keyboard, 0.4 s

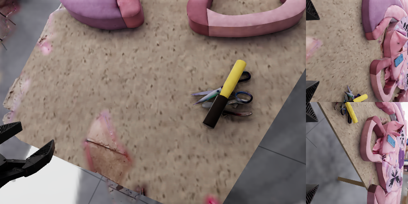R 456 542 85, -24 59 77, 96 0 29, 103. L -389 560 162, 36 63 69, 89 -2 -46, 102. Camera 858, -20 92 35, 98 21 0

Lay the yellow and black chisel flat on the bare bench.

L> d53 f23 w17 k3 e1 j2 x15
